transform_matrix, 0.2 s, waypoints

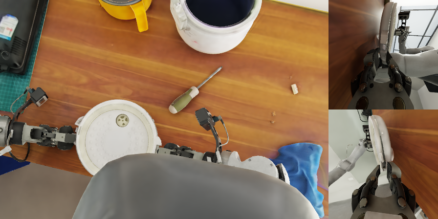R 243 40 74, 4 93 -37, 0 -37 -93, 18. L 229 274 53, 14 -97 -20, 3 -20 98, 15. Camera 177 20 1048, 17 4 -98, 22 -98 0
right matrix: 0.999 0.000 0.042 0.243 -0.039 -0.366 0.930 0.040 0.015 -0.931 -0.366 0.074; gripper: 0.018
left matrix: 0.989 0.031 0.142 0.229 0.145 -0.200 -0.969 0.274 -0.002 0.979 -0.203 0.053; gripper: 0.015

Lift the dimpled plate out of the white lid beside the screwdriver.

right matrix: 0.997 0.026 -0.066 0.262 0.071 -0.316 0.946 0.039 0.003 -0.949 -0.317 0.071; gripper: 0.019
left matrix: 0.989 0.031 0.142 0.229 0.145 -0.200 -0.969 0.275 -0.002 0.979 -0.203 0.053; gripper: 0.000
